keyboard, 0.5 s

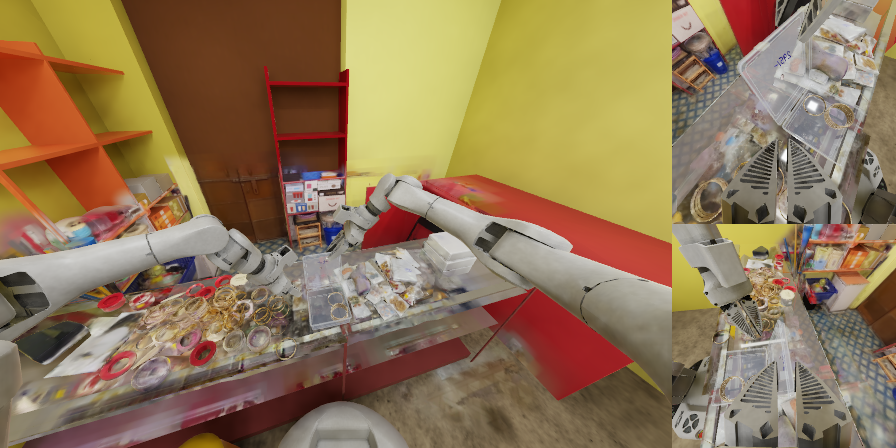R -25 496 551, -59 81 1, -6 -5 100, 31. L -147 593 451, 31 90 32, 72 0 -70, 15. Base. Camera 671, 0 54 84, 100 0 0

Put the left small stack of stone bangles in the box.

R> x1 L> a134 w22 q7 z3
